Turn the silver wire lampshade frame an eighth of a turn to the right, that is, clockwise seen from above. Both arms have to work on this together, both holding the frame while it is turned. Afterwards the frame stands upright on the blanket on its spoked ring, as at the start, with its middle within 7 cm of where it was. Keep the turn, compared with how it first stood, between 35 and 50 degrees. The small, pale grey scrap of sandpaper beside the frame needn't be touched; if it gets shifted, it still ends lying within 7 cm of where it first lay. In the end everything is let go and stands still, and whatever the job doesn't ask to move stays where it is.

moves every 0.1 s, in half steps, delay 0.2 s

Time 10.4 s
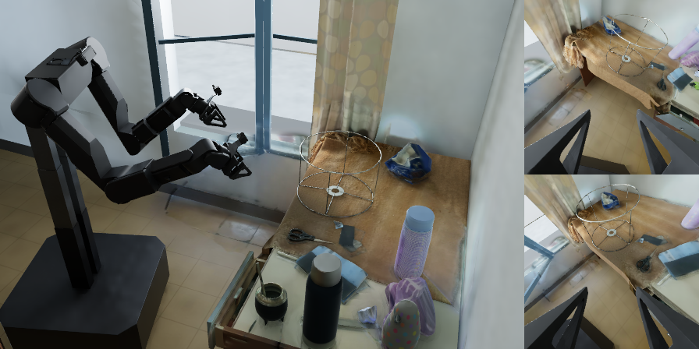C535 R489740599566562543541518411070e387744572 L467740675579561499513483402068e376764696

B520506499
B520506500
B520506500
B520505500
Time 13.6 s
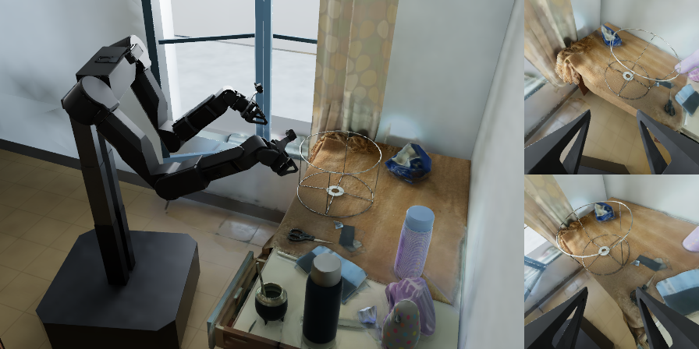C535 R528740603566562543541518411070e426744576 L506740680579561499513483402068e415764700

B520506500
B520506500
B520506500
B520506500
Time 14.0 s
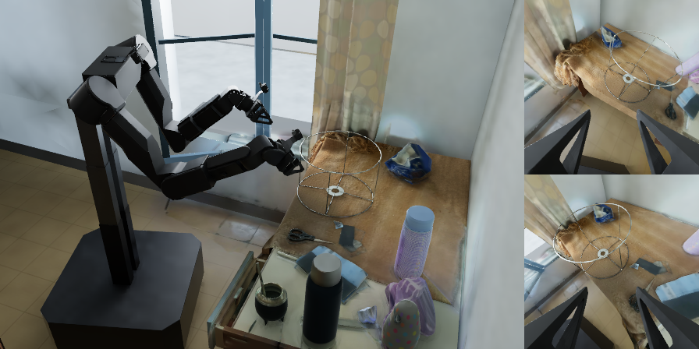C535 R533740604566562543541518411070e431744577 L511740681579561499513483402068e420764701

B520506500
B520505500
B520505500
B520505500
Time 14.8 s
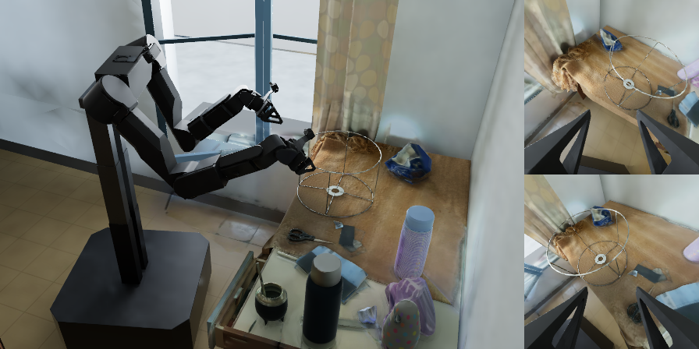C535 R543740605566562543541518411070e440744578 L521740682579561499513483402068e430764702

B520506500
B520506500
B520505500
B520505500
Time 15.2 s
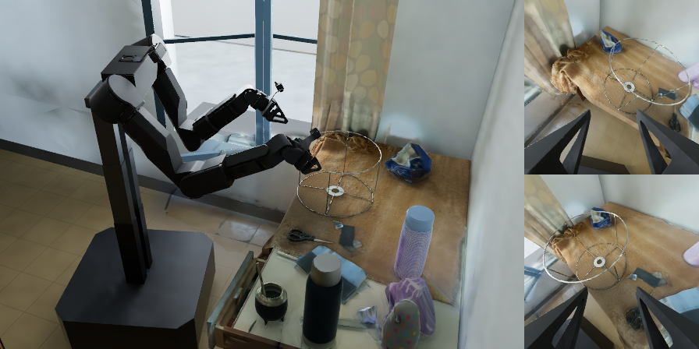C535 R548740606566562543541518411070e445744579 L526740683579561499513483402068e435764703

B520505500
B520506500
B520506500
B520506500
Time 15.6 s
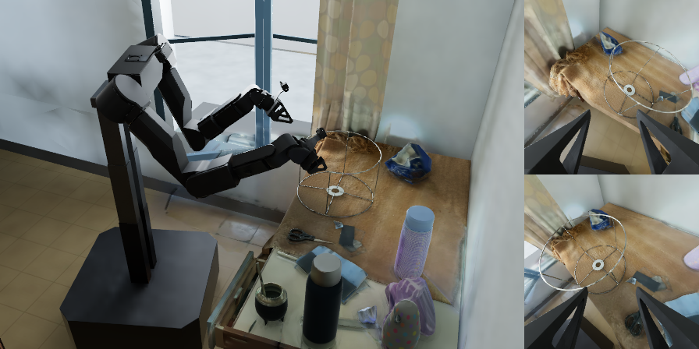C535 R552740606566562543541518411070e450744579 L530740683579561499513483402068e439764703

B520506500
B520506500
B519505500
B519505500
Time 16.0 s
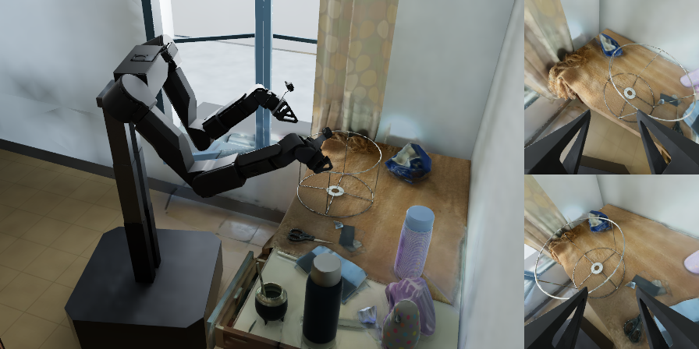C535 R558740607566562543541518411070e455744580 L536740684579561499513483402068e445764704

B519505500
B520506500
B520506500
B520506500
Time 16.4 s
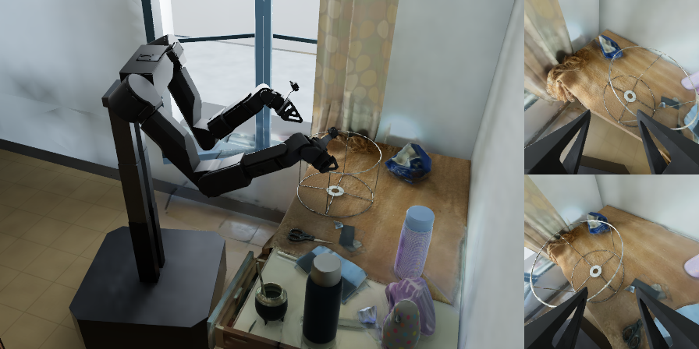C535 R563740607566562543541518411070e460744580 L541740684579561499513483402068e450764704

B520506499
B520506499
B520506500
B520505500
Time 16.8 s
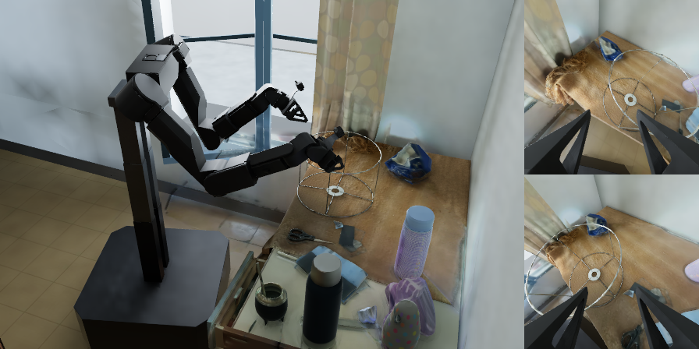C535 R568740608566562543541518411070e465744581 L546740685579561499513483402068e455764705

B520505500
B520505500
B520506500
B520506500
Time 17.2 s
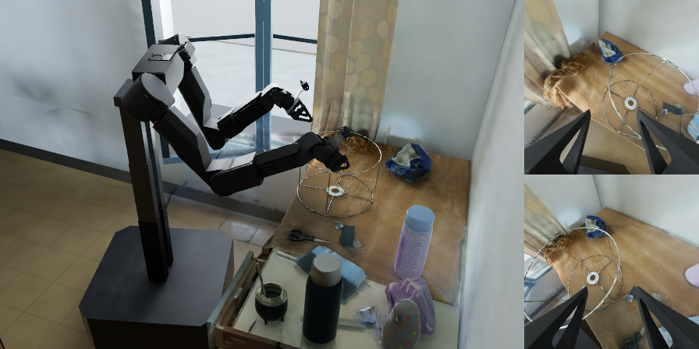C535 R572740608566562543541518411070e470744581 L551740685579561499513483402068e460764705

B520506500
B520506500
B520506500
B520506500
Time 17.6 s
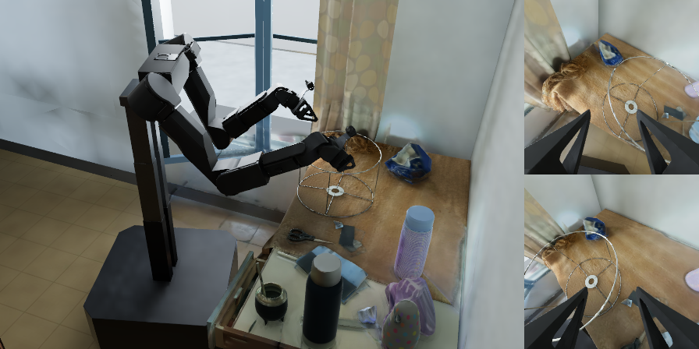C535 R577740609566562543541518411070e475744582 L556740686579561499513483402068e464764706

B520505500
B515504500
B510503500
B506502500
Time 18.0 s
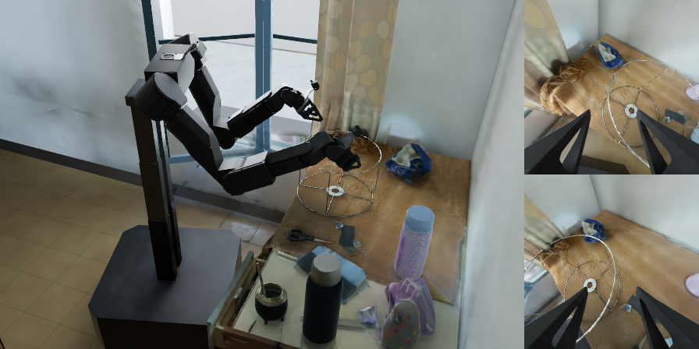C535 R582740610566562543541518411070e479744583 L560740687579561499513483402069e469764707

hold
hold
hold
hold
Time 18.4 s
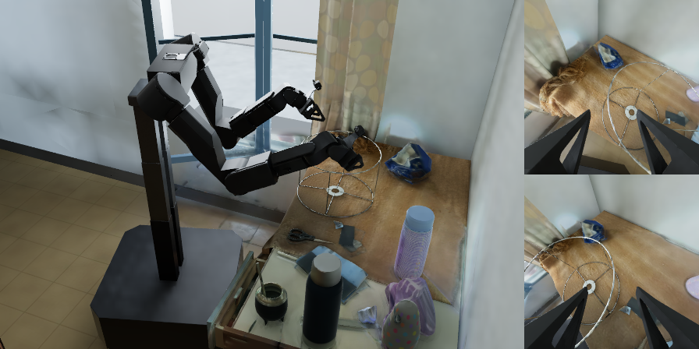C535 R584740610566562543541518411070e482744583 L562740687579561499513483402069e471764707

R519520510499500506500 L522522504499500506500
R538540523497498510500 L543542506499502510500
R532540525497496510500 L537540509499502510500
R527532526499496508488 L535538509501500510489e527486536
R526540518497498508488 L533540505499500510489e528486538
R524548518497500510495 L535542505505502510493
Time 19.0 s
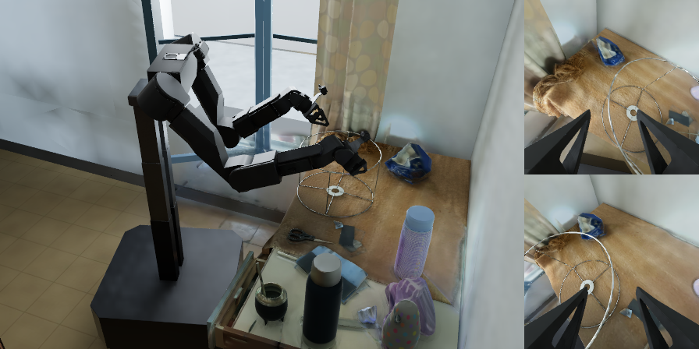C535 R589747612563565542541519411067e485741584 L567746687576565497513481403066e473763708

R514528517499498508500 L520526498501502506500
R511520515499498506479 L516522495501502506478
R515516511498500504478 L518518494498502504478e518490518
R513518513498498504490 L518520496498502504490e520488522
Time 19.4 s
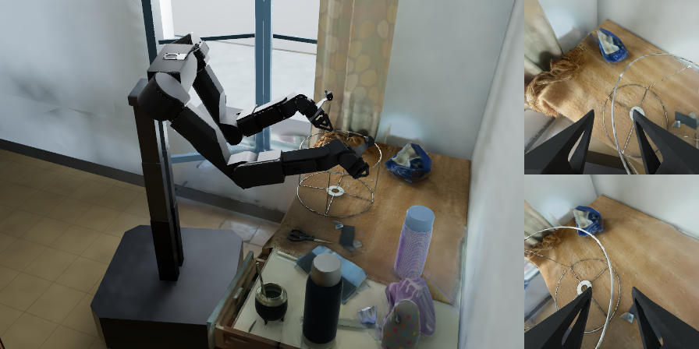C535 R592755615559569542540519411053e488739585 L571753688572569498513483402052e476762713

R509516515 L516516504
R509514511498498504500 L514514501500500504500
R509512511 L512514495
R511508511 L514510495500502504500
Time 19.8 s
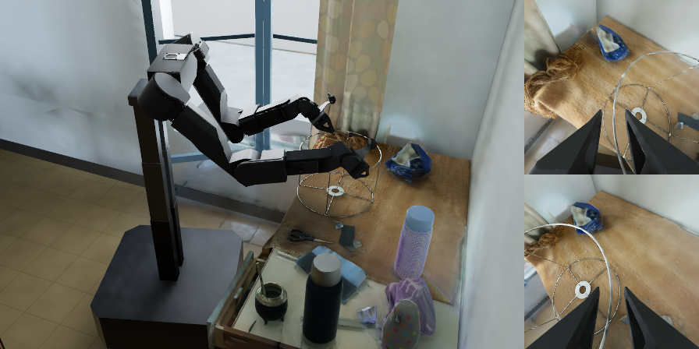C535 R594758616558571541541519411036e489737586 L574757688571570497513482402034e477761715

R509510511498498504500 L512512495e517488514
R507508509 L512508495e518488518
R505500508498500502465 L510502503504500500465
R503498508500500500465 L506500501500500502465
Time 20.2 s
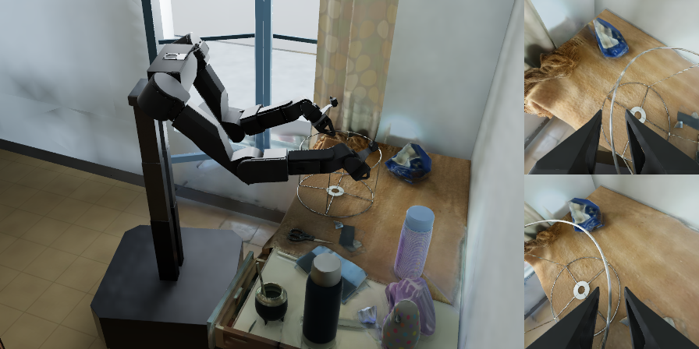C535 R595761617556572541541519411036e491735587 L575759687569572496513482403034e479760716

R503496508500500498480 L504498498500502502480
L506496501
L506496503
L506498503
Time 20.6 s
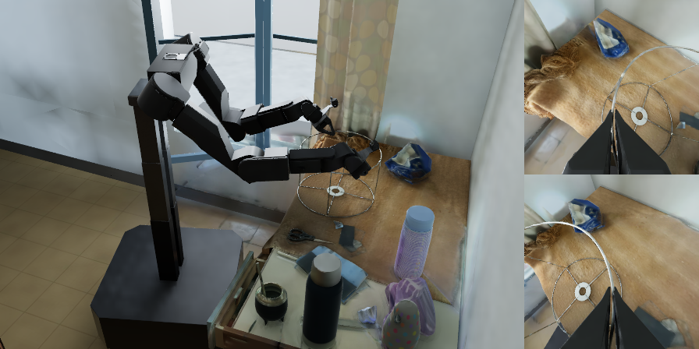C535 R596761618556572541540520410004e492735587 L575760687569572496513482402004e480759717

L504498502
L504498502
L504498502
L502498502
L502498504
L502498504
L502498502
L502498502
R498486500 L506486503
R496474500500502500497 L508472503500502498496
R489464495502512498497 L520464502500510496496
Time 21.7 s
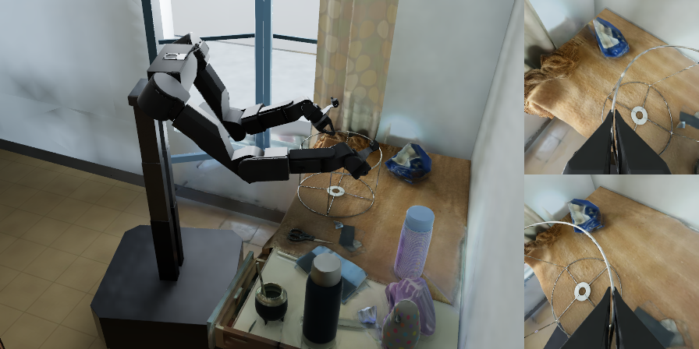C535 R596761618556572541540519410004e491735587 L575760687568573496513483402004e480759718

R483460490502518496497 L530460503500518496496
R469474489504528496497 L540472502500526498496
R461484490504534496497 L546486502500530498496
R455486496505536493497 L550492501502532500496
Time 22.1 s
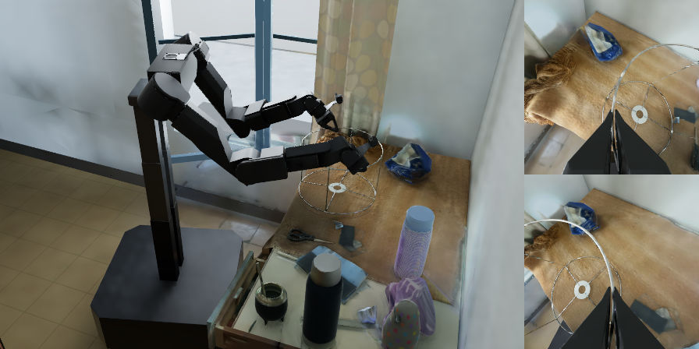C535 R593755615559574533531517407004e489739588 L580755686568572488501482402004e485755721

R453484494505538493497 L550496495500534500496e542456538
R452482499505538493497 L551496491500534500496
R450486503505538493497 L551500491504534500496
R452490502505536493497 L547508484502532502496
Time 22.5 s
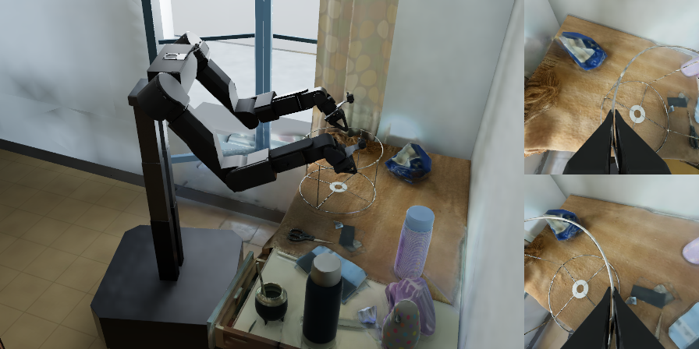C535 R584756612565574516506517402004e480750594 L589754684563572470475482405004e492748728

R454496504506534495497e468528525 L541516484500530504496
R470496505506520497497e482514506 L525516492500516504496
R478498506500514496497 L520520496502512504496
R478502500502520496497 L517520486502516502496
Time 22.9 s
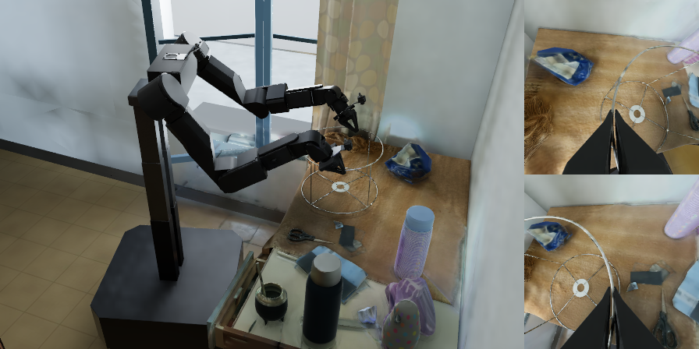C535 R575756612568573502482519403004e473757601 L598754681555571456454483413004e501737731

R474508506504518498497 L517518490502514504496
R484502505504510498497e493504495 L512512495500506504496
R490502501504508498497e497500484 L508512495498504502496
R491502495500508498497 L505512489498506500496
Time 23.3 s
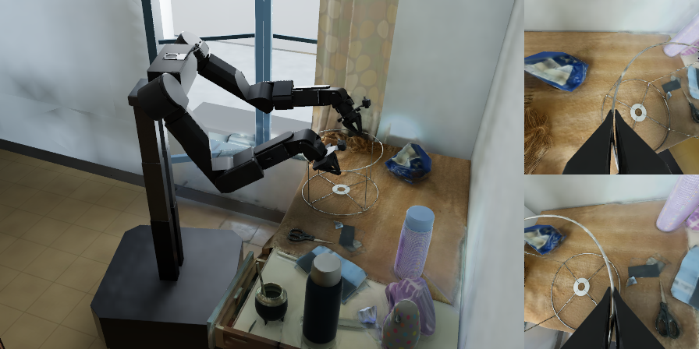C535 R571758613568573494472518406004e471759604 L601756679550572452445483418004e505731731

R490506497500508498497 L505512489500506502496
R490508497502508498497 L503512490
R491514495502506500497e493502487 L501516492
R493518495e494502480 L499520494
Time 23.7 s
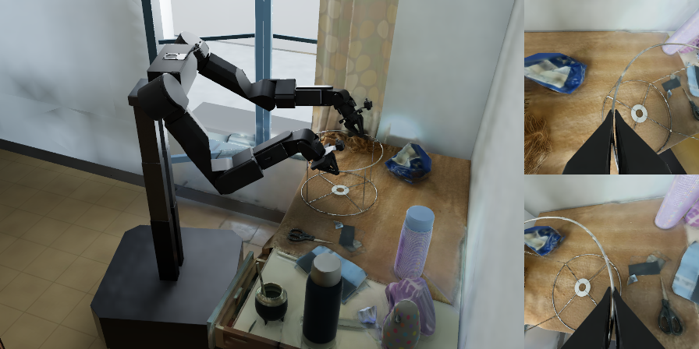C535 R570758614568573492470518406004e470759603 L603758678548572450442483421004e507729730

R495516494 L495518494
R495512494 L495516494
R495512494 L495516494
R495510494 L495516494
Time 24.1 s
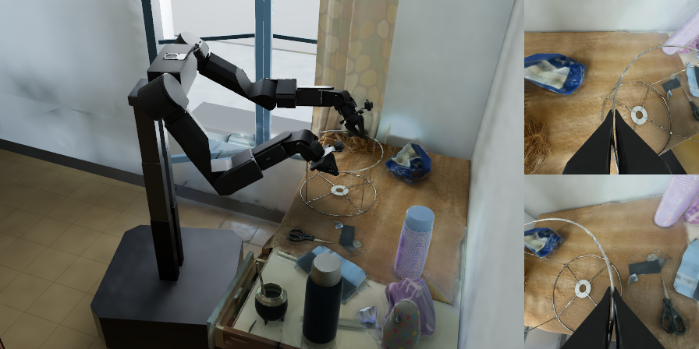C535 R569759614569572492468519407004e470759601 L603759678548571449441483421004e507728730

R495510494 L495516494
R495510494 L495516494
R495510494 L495516494
R495510494 L496514496
R496508496 L496516496
R496508496 L496516496
R496508496 L496516496
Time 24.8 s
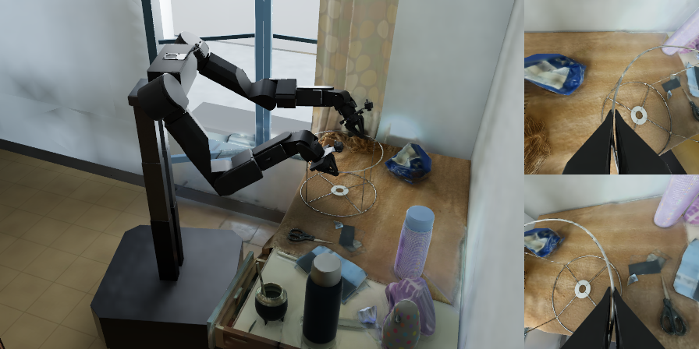C535 R569759614569572491468519407004e470759601 L603759678548571449441483421004e507728730

R496508496500502500533 L496516496502500502532
R496508496500502502533 L496516496502500502532
R496506498502502502524 L493512495502502504524
R504494498502502498505 L493508493500502502506
R504494498 L497504494
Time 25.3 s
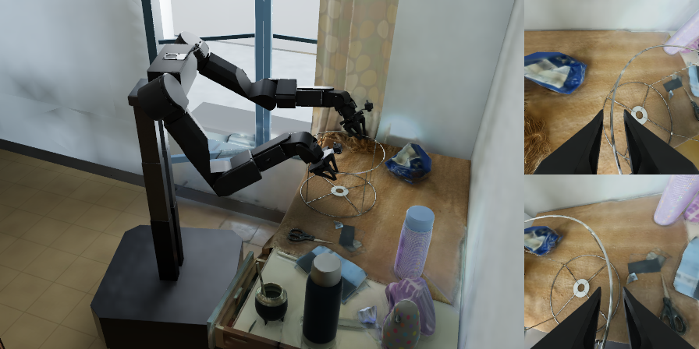C535 R568761614568573491468518407033e469759601 L603760678548572450442483420032e507728730

R504494498 L495504494
R502494500 L497502494
R480460504497502492520 L485462509495500492520
R460424506495502484520 L470426527491498487520
R449396513494500476516 L464400542486498479516
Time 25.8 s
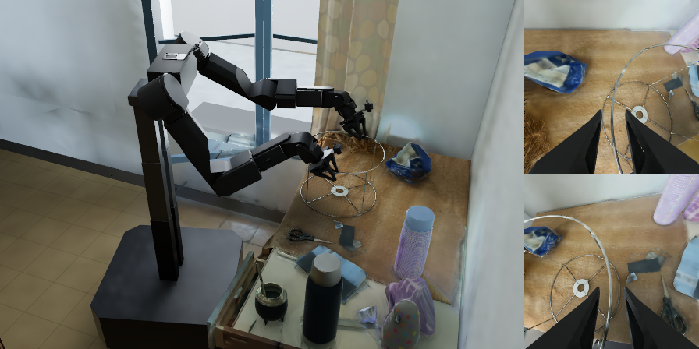C535 R568761613568573490467518407040e469760601 L603759678548572450442483420039e507729731

R445400511494502478506 L467396557488494479507
R467440509497500486500 L481430536492496483500
R489474507499498492500e499498488 L493468511495500490500
R496502502e499498488 L496498502
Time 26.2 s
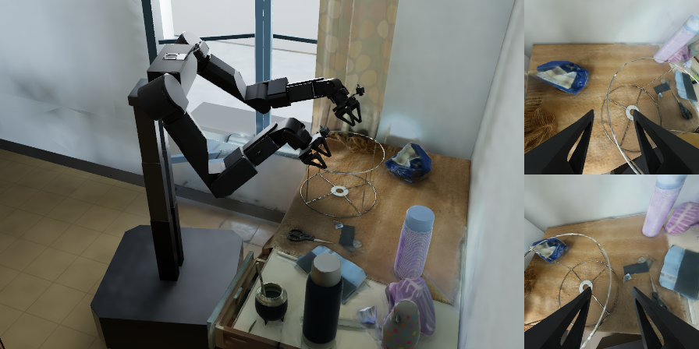C535 R559744614576564485466518408060e467760600 L597744684555564446442483420059e501735737

L496504504
L496504504
R498502504 L496504504
R498502504 L496504502
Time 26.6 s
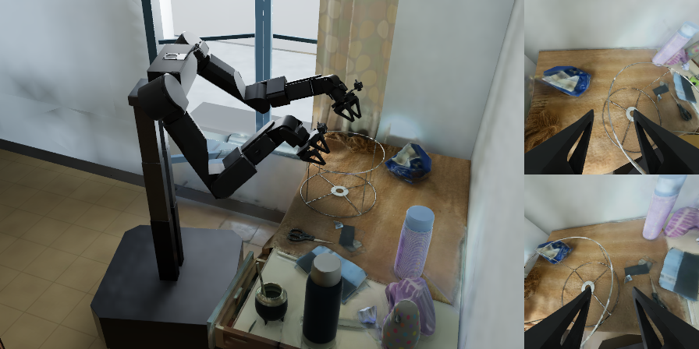C535 R559742614577562485467519408060e467760599 L596741685556562446442483421059e500736738

hold
hold
hold
hold
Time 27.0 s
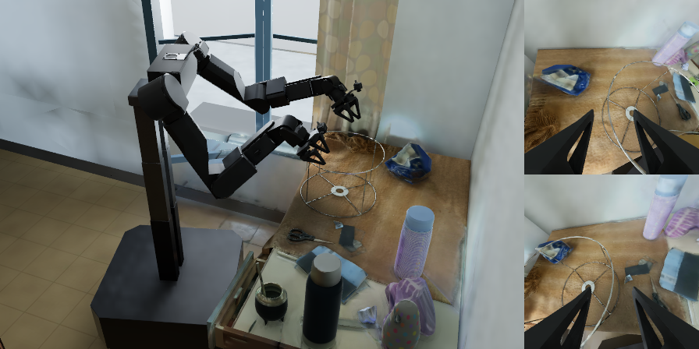C535 R559742615577562486467519407060e467760599 L596742685556562445442483421059e499736738

hold
hold
hold
hold
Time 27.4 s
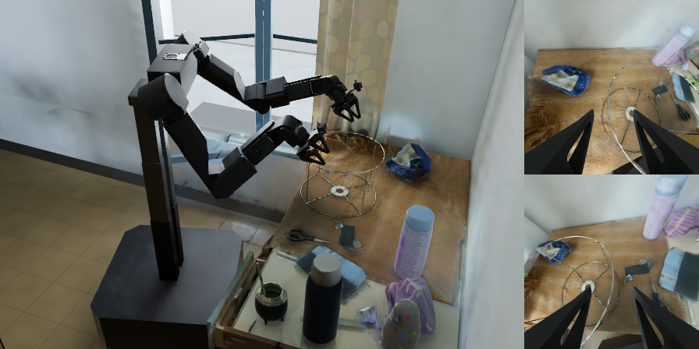C535 R558742615577563486467519407060e467760599 L596742685556562445442483421059e499736738

hold
hold
hold
hold
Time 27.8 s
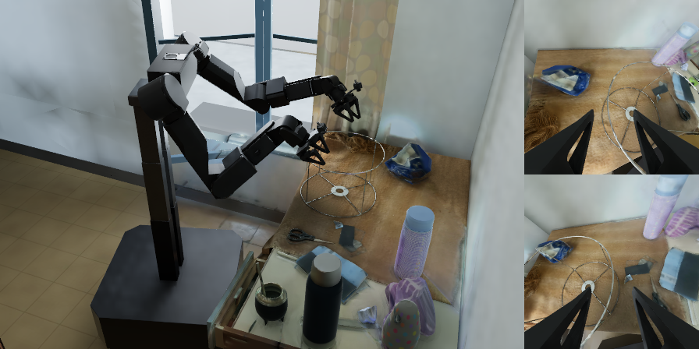C535 R558742615577563486467519407060e467760599 L596742685556562445442483421059e499736738

hold
hold
hold
hold
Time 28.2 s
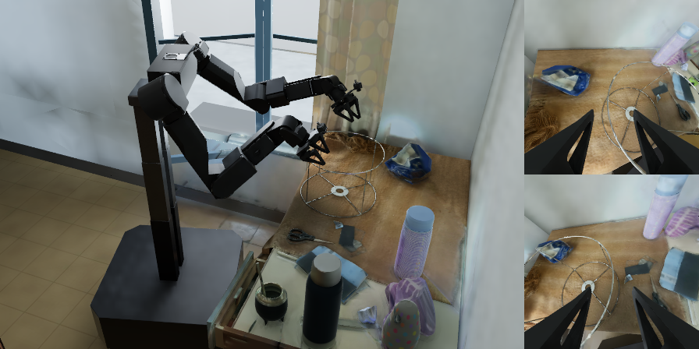C535 R558742615577563486467519407060e467760599 L596742685556562445442483421059e499736738

done
